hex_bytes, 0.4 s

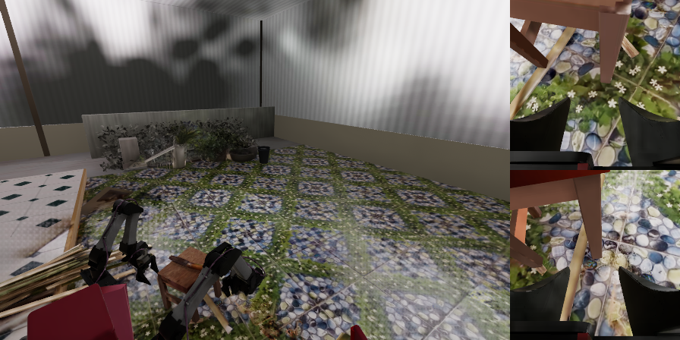R -149 1000 998, -72 30 63, 66 0 75, 70. L -576 1019 1067, 86 37 -35, -41 9 -91, 70. Camera 1171, 0 33 95, 100 0 0

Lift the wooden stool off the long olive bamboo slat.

7A87FC89680F8077E93117AE7EF89580680180B32F
